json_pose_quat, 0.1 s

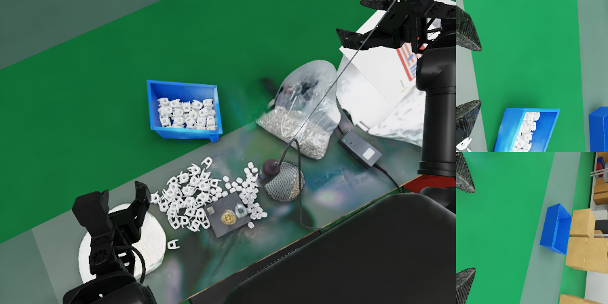R 496 -432 237, 76 32 -56, 39 -92 -1, 95. L 370 214 170, 70 -15 -70, -17 -98 3, 66. Camera 171 38 981, 20 -10 -98, -45 -89 0
{"right": {"position": [0.496, -0.432, 0.237], "rotation": [0.096, -0.866, -0.171, -0.459], "gripper": 0.095}, "left": {"position": [0.370, 0.214, 0.170], "rotation": [0.049, 0.919, -0.073, 0.385], "gripper": 0.066}}

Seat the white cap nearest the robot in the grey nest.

{"left": {"position": [0.355, 0.197, 0.164], "rotation": [0.046, 0.924, -0.068, 0.374], "gripper": 0.058}}
